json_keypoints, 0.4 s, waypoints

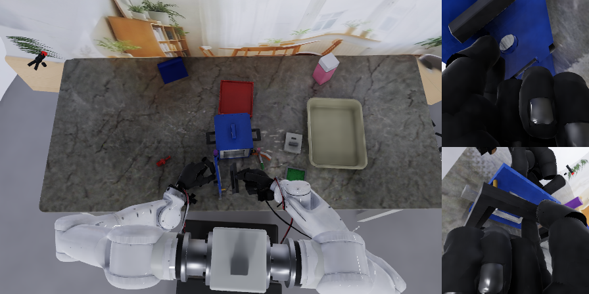R 294 -8 123, 35 93 14, -13 -11 99, 9, tips -2 -135 206, 2 -143 192, -25 -123 111, 3 -113 108, 6 -116 93. L 312 73 91, 10 -99 2, 99 10 -10, 0, tips 32 150 187, 32 149 173, -4 137 98, 19 125 96, 23 129 78. Camera -14 32 1277, 34 2 -94, 4 -100 0
{"right": {"points": [252.3, -118.7, 105.5, 296.3, -6.1, 108.5, 292.6, -9.2, 136.9], "thumb": [-2.0, -134.8, 206.4], "index": [2.4, -143.4, 192.0], "middle": [-24.9, -123.0, 111.4], "ring": [3.1, -113.3, 107.6], "little": [5.7, -116.5, 92.9]}, "left": {"points": [299.8, 192.4, 89.2, 321.5, 74.0, 90.5, 301.7, 72.1, 92.4], "thumb": [32.0, 150.0, 186.8], "index": [31.8, 149.4, 173.5], "middle": [-4.0, 136.9, 98.0], "ring": [19.2, 125.1, 96.4], "little": [22.8, 128.9, 78.3]}}

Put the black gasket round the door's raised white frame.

{"right": {"points": [270.3, -97.0, 106.7, 312.8, 15.7, 104.5, 311.8, 14.7, 124.4], "thumb": [-2.1, -134.7, 206.5], "index": [2.3, -143.5, 192.1]}, "left": {"points": [299.9, 192.4, 89.4, 321.6, 74.0, 90.6, 301.8, 72.1, 92.5], "thumb": [32.0, 150.1, 186.8], "middle": [-4.2, 137.0, 97.9], "little": [22.9, 128.9, 78.4]}}
